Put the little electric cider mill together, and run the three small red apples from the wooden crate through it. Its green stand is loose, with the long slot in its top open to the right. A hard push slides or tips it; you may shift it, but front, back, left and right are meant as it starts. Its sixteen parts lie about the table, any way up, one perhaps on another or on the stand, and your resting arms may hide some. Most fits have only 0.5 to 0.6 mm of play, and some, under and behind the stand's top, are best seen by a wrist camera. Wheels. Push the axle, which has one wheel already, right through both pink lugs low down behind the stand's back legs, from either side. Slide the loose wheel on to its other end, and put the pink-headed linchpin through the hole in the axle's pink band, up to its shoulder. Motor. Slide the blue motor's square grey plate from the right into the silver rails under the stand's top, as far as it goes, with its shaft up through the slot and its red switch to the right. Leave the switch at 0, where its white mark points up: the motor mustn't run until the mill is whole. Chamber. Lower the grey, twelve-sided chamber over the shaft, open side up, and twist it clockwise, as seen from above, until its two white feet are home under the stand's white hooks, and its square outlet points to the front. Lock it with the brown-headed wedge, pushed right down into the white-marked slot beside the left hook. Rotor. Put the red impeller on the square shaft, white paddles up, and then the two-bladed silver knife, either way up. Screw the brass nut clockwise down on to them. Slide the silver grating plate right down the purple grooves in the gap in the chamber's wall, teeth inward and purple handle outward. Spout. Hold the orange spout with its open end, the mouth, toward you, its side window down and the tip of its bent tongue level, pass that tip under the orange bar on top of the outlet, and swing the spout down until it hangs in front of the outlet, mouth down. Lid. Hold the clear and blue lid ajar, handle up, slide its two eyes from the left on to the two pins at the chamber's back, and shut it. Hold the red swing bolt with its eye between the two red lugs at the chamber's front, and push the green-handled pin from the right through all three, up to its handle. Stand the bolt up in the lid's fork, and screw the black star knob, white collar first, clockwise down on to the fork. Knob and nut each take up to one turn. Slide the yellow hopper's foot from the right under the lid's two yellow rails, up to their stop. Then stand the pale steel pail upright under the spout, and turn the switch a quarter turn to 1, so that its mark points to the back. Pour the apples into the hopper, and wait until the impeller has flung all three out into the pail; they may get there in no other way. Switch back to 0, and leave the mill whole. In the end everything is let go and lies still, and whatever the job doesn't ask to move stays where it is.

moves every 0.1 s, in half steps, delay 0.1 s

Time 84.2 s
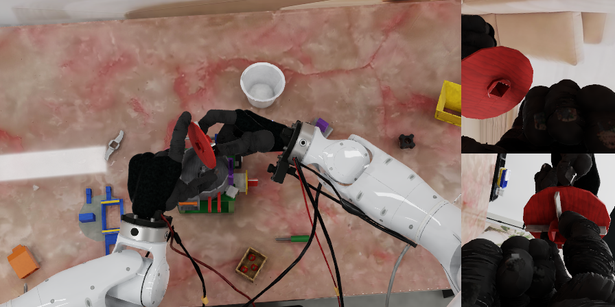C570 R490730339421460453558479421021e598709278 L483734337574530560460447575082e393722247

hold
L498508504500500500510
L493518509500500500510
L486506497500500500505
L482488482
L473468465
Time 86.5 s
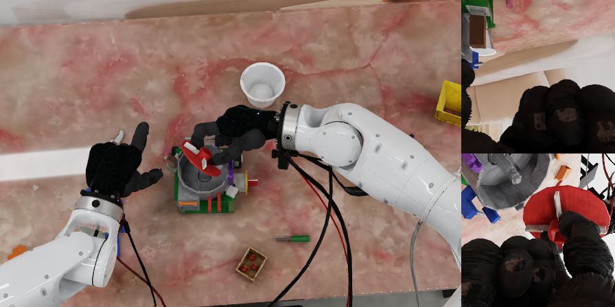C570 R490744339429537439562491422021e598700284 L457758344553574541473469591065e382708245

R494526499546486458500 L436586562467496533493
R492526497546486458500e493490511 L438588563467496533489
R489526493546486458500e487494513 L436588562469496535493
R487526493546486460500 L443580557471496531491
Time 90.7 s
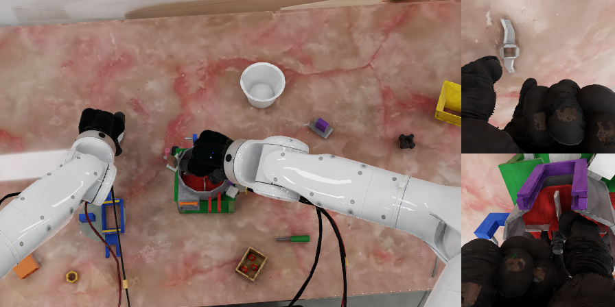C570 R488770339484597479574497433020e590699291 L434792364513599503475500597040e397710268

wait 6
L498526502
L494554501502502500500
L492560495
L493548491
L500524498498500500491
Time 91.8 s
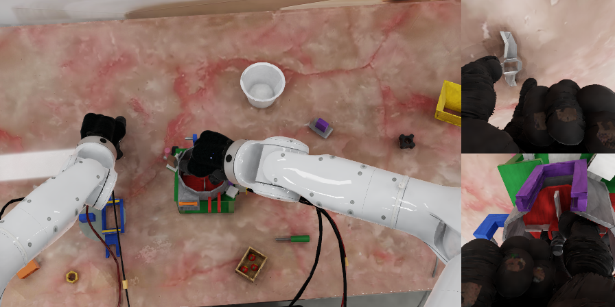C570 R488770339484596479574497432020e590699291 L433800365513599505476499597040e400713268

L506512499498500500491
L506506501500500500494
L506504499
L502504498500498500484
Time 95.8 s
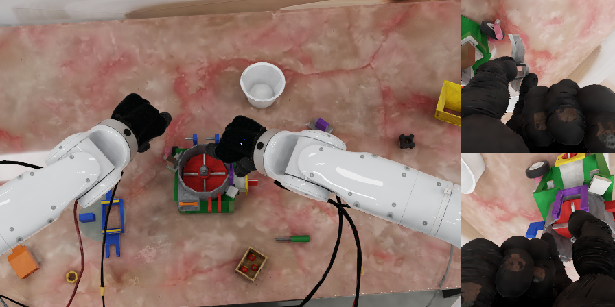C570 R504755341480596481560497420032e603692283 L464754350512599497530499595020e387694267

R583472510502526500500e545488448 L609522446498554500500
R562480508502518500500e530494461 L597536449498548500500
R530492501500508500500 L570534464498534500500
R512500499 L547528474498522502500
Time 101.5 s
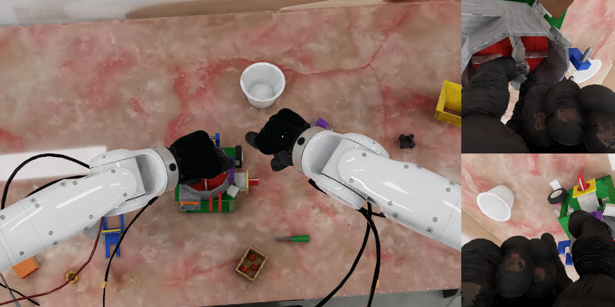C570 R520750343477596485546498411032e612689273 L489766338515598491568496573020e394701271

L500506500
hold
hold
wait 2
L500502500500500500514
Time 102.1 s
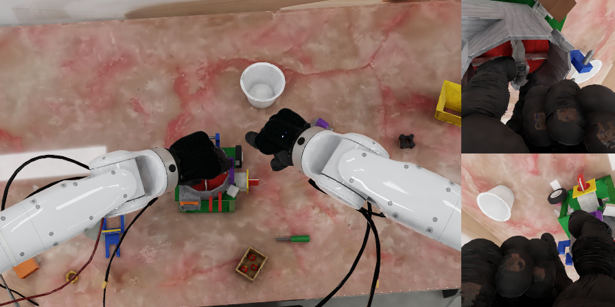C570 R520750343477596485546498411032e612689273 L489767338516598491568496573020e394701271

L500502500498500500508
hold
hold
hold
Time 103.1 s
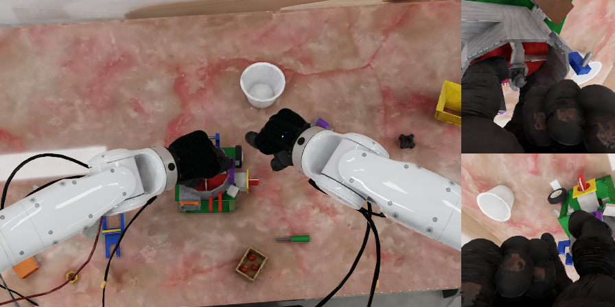C570 R520750343477596485546498411032e612689273 L488766338516598490568497573031e394700271

L490428503
L470428501
L454436498
L443468487502496502500
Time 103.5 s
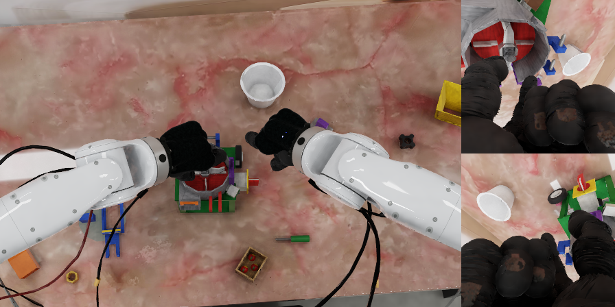C570 R520750343477596485546498411032e612689273 L485754338516598490568496573032e390696269

L446488475502494504500
L437522448501490506500
L424546427501488506500
L414564408499486508500
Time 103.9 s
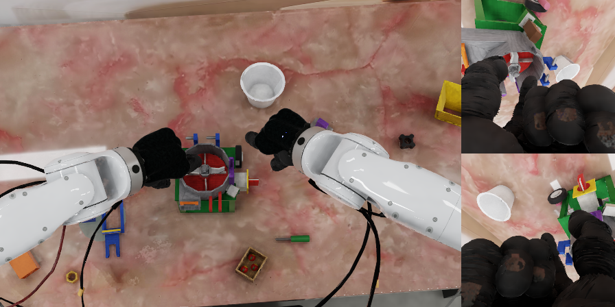C570 R520750343477596485546498411032e612689273 L472753332514599493564496577032e382692259

L410564403501484508500
L413564402501484508500e462486394
L413564400499484508500
L411566399497484506500
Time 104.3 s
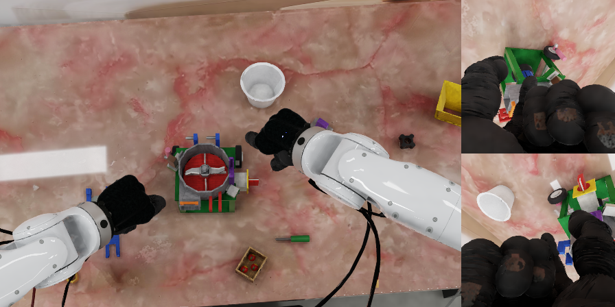C570 R520750343477596485546498411032e612689273 L455765315508600498555498583032e373689240

L411566401499484508500
L409566401499484508500
L411564399497484508500
L420558412497484508500
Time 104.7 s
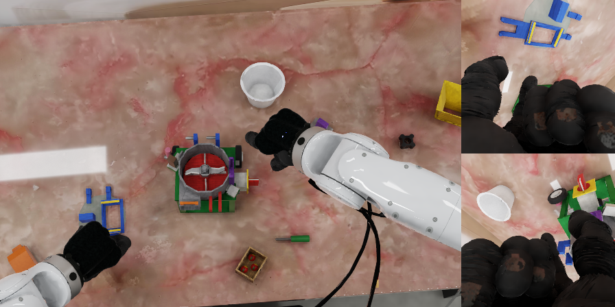C570 R520750343477596485546498411032e612689273 L437777297504600500546498589032e370683224

L432552427499488506500
L441548464500492504500
L442548493498494504500
L452538518
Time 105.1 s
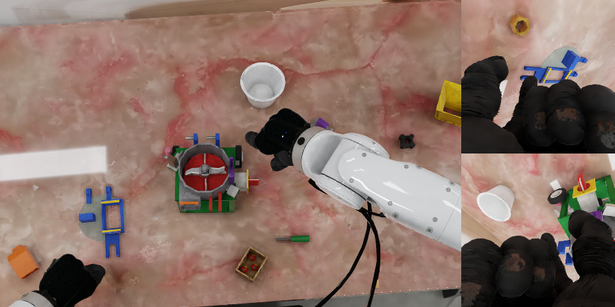C570 R520750343477596485546498411032e612689273 L425787287501600500539499592032e370679219

L462534523
L478520516
L491506509
hold
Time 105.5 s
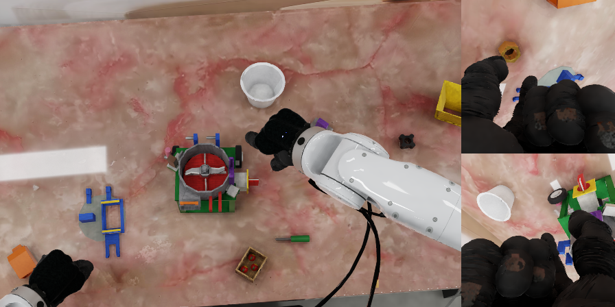C570 R520750343477596485546498411033e612689273 L418792289500600500538500592032e370682221

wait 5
L496526504500496500500
L491552507500492500500
L492554501498494500500
L492542497
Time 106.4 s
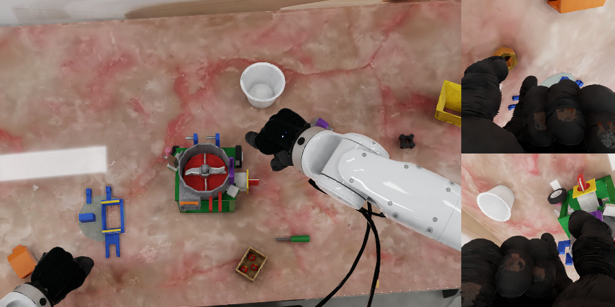C570 R520750343477596485546498411033e612689273 L418798292500600501535499594032e371685224

L498524496500500500495
L505514492500500500495
L507508491
L505506492
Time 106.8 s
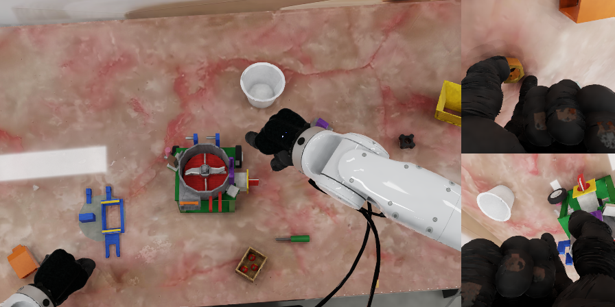C570 R520750343477596485546498411033e612689273 L418802291500600501535499594030e371689226

L503504494498500502483
L500502496498500502483
L502500496500500500494
L502502496500500500494
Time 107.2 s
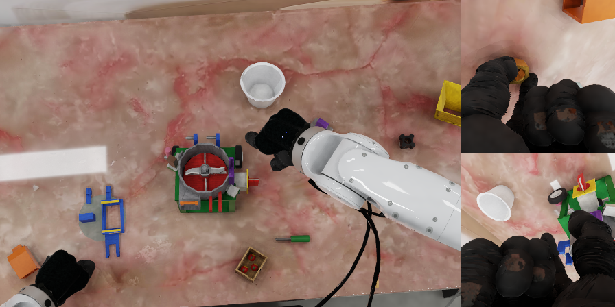C570 R520750343477596485546498411033e612689273 L418802291500600500535500594020e371689227

L502502496500500500494
L502474496500500500504
L500448496
L498440504
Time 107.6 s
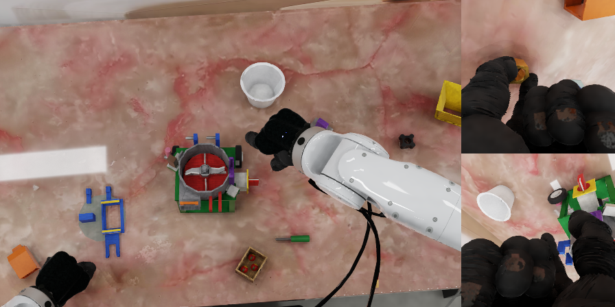C570 R520750343477596485546498411033e612689273 L418800290500600499535501594020e371687225

L497444508
L499468506
L497486506
L498496504
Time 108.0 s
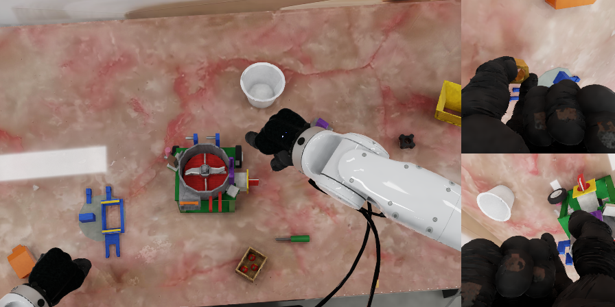C570 R520750343477596485546498411033e612689273 L418792290500600500535500594020e370682221

L498498504
L498498502
L498498502
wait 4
R524492502 L517480514500498500500
R546486504 L536462525500494500500
R552482507 L562436542500492498500
R543482508 L578422549500490498500
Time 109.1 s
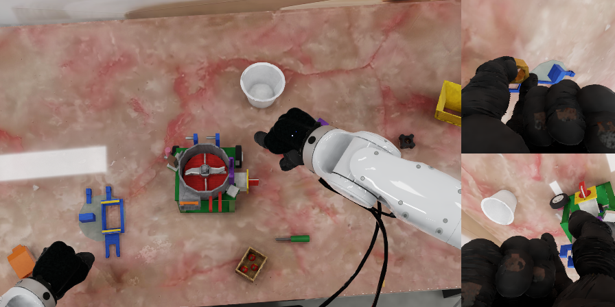C570 R525749343477596485546497411033e614687270 L422787293499600499531501595020e370682222

R524488504 L589412558502488496500
R510494505 L589410558502488496500
L591412559504490496500
L591412561504490498500
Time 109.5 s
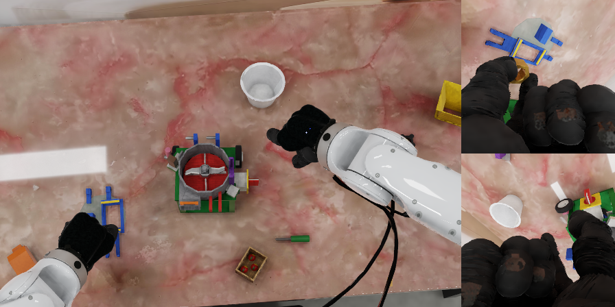C570 R530748343478596485546497411033e616685267 L437771304499600499521502598020e371686229

L599426563502488498500
L604436568502488496500
L610462570502486496500
L610480574502486498500e591572625
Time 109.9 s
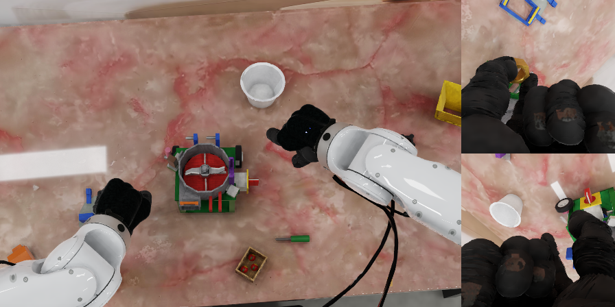C570 R530748343477596485546497411033e616685267 L455758316500600499511501599020e379696249

L614500573500486498500e606568612
L612514571498484496500
L603520564498484498500
L593516561500486500500
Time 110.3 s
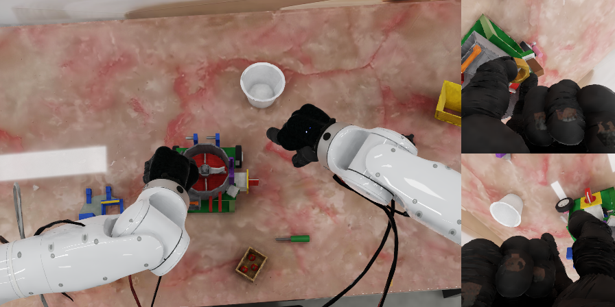C570 R530748343477596485546497411033e616685267 L476758330501600499500501600020e398707271

L570514545500490500500
L547510530500492500500
L521506514
L508504505
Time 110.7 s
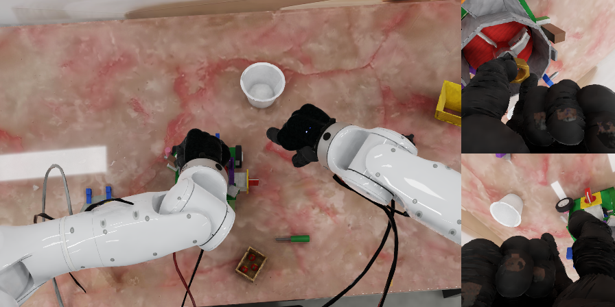C570 R530748343477596485546497411033e616685267 L488760338501600500492500600020e413710280

hold
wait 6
L502504500
L502508500
L502512498
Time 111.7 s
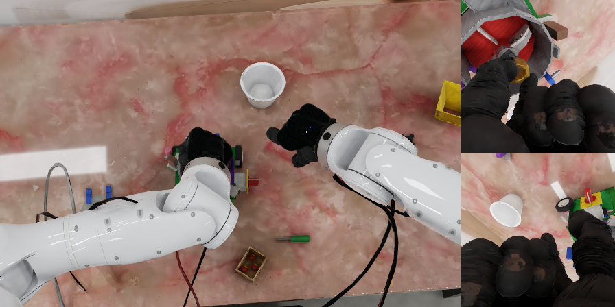C570 R530748343477596485546497411033e616685267 L489760339501600500492500600020e414710280

L500512500
L500514500
L500500500
L500500500
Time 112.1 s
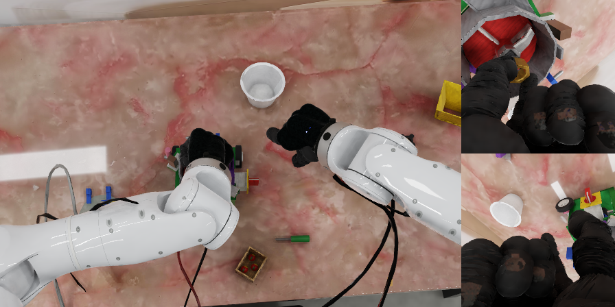C570 R530748343477596485546497411033e616685267 L489761339501600500492500600020e414711280

hold
hold
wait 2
L500494500
L500488500
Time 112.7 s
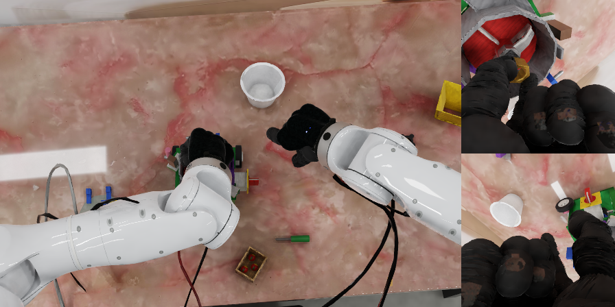C570 R530748343477596485546497411033e616685267 L489761339501600500492500600020e414711280

L500490500
L502494500
hold
hold
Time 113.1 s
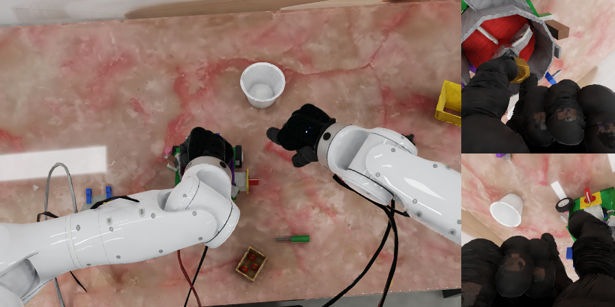C570 R530748343477596485546497411033e616685267 L489761339501600499492501600020e414710280

L500500498502498498500
L500504496500494498500
L498510496
L500512500
L500514502
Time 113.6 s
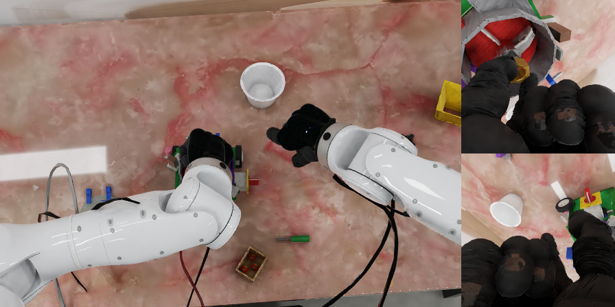C570 R530748343477596485546497411033e616685267 L489761338502600499490501599020e415711280

L502516500
L500500500
L500500500
hold
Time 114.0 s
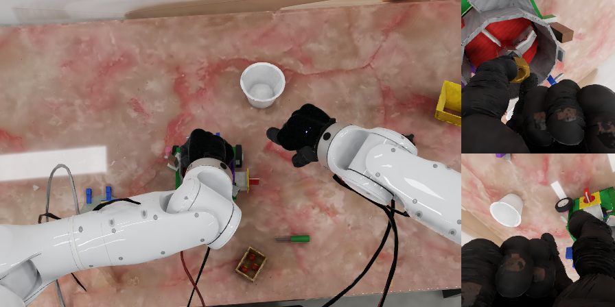C570 R530748343477596485546497411033e616685267 L489762339502600500490500599020e415711280

hold
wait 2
L500506500500500498500
L500512500500500496500
L500500500500500500500
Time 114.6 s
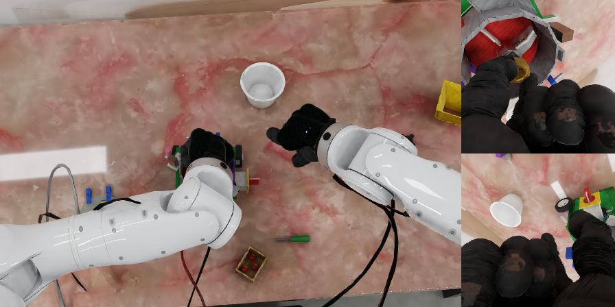C570 R530748343477596485546497411033e616685267 L489762339503600500490500599020e415711280

L500500500500500500500
hold
hold
hold
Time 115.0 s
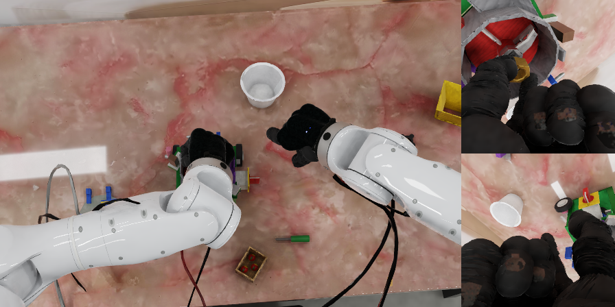C570 R530748343477596485546497411033e616685267 L490762339503600500490500599020e415711280

hold
L500502500500516500500
L498502500500532500500
L496502498500538500500
L496500498500536500500
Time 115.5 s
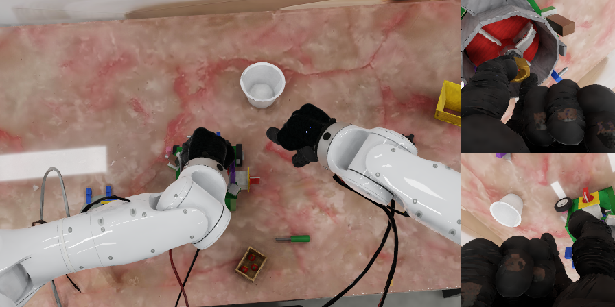C570 R530748343477596485546497411033e616685267 L490762339503600500505500600019e411711278

L494500499500536500500
L494500499500538500500
L496500500500538500500
L496500502500536500500
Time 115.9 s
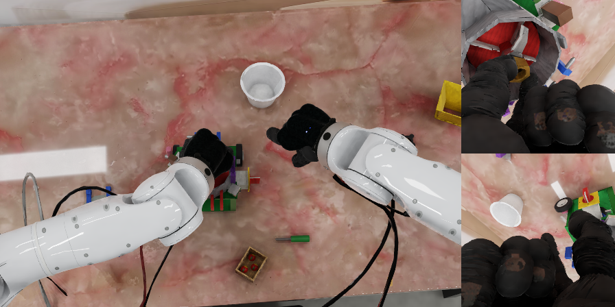C570 R530748343477596485546497411033e616685267 L490763339503600499532500595019e403709274

L496502502500536500500
L496504502500538500500
L496508502500538500500
L496510502500536500500
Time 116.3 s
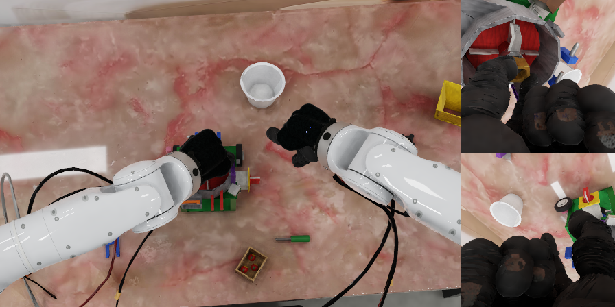C570 R530748343477596485546497411033e616685267 L490763339503600498557500582019e398705272

L496510502500536500500
L494508501500538502500
L494506501500538502500
L494504501500536502500e502492504
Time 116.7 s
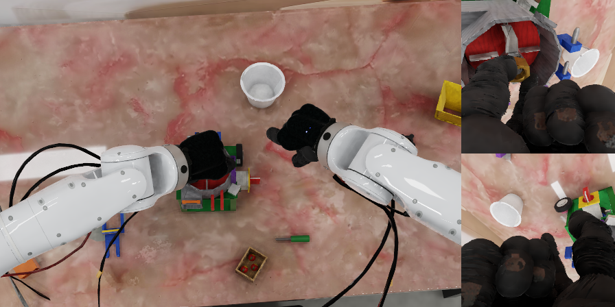C570 R530748343477596485546497411033e616685267 L490763339503600498578499563019e397702273

L494504501500536502500e505494507
L496504502500536502500
L496504502500538502500
L496504502500538502500
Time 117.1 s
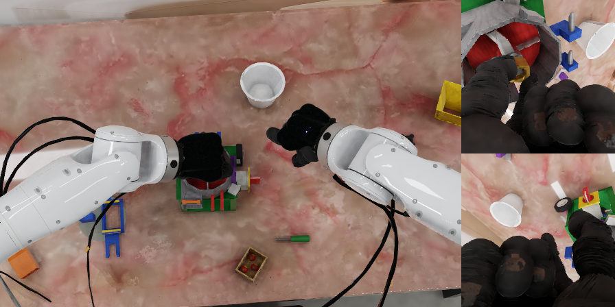C570 R530748343477596485546497411033e616685267 L490764338502600498592499539019e398700275

L496504502500536502500
L496506504500536502500
L496506504500538502500
L496506502500538502500
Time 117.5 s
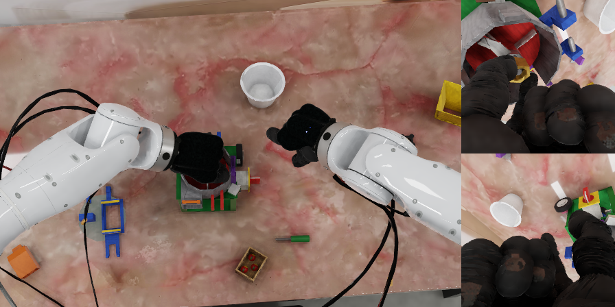C570 R530748343477596485546497411033e616685267 L490764338501600498599499516019e401697279

L496506504500538502500e541460538
L496506504500538502500e547458538
L494506503500538504500
L496506504500536504500
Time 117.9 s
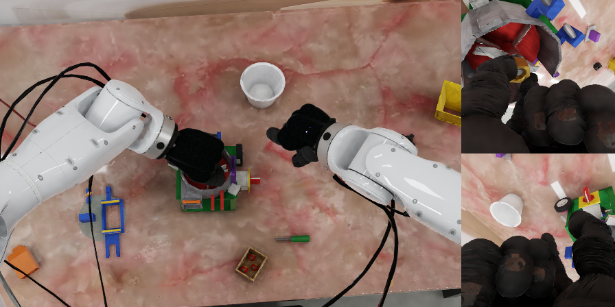C570 R530748343477596485546497411033e616685267 L490764338501600497599498485019e410691286

L496506504502538504500
L496506504502538502500
L496504504502522502500
L498506504502506504500
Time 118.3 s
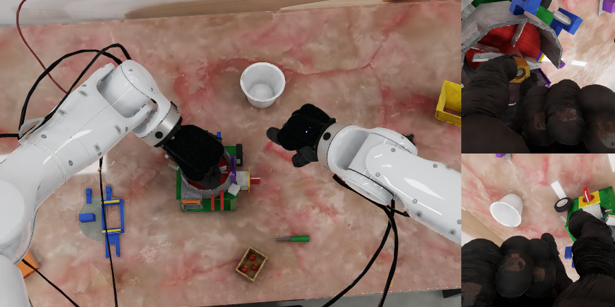C570 R530748343477596485546497411033e616685267 L489764338501600497592498460019e421688291

L498504502
L498502502
L500500500500500500500
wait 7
L500500500500500500514
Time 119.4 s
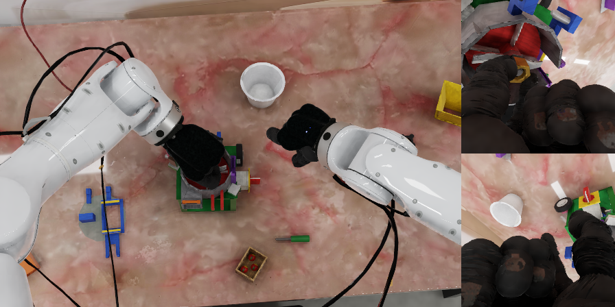C570 R530748343477596485546497411033e616685267 L489764338500600497591499459019e422687292

L500500500500500500509
hold
hold
hold
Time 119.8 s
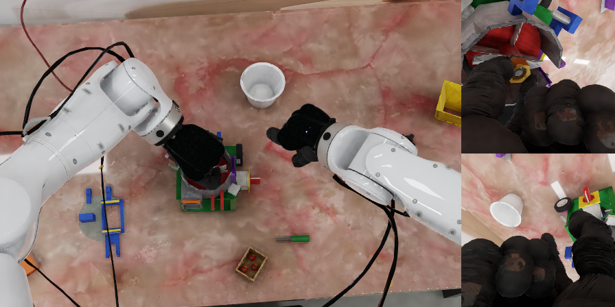C570 R530748343477596485546497411033e616685267 L489764338500600497591499459025e422687292

hold
L502496504500500500513
L505494511500500500513
L503490508502476500507
L502488504504452500500
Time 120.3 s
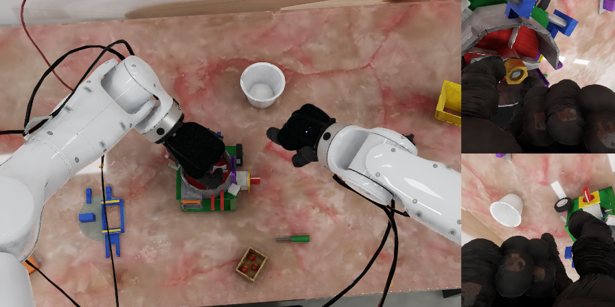C570 R530748343477596485546497411033e616685267 L490764340499600497593500462035e421688291

L497488494504434498500
L501492490506424497500
L497496486506416499500e408542429
L495496484506406499500e426542433
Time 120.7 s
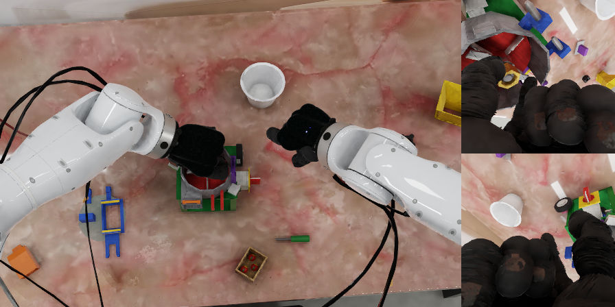C570 R530748343477596485546497411033e616685267 L490763342500600502600500505035e405692283

L494498483506400503500e445544441
L492500477502394504500e470552453
L494500473500394504500e499556472
L499500470500398502500e527558492
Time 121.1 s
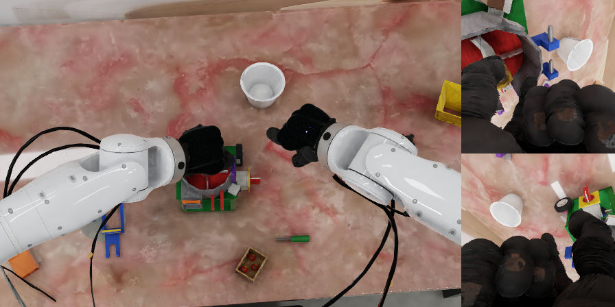C570 R530748343477596485546497411033e616685267 L488762343495600508578499562035e398700275

L509500471500408502500
L516500477500420502500
L517500486500422502500
L515502489500424504500
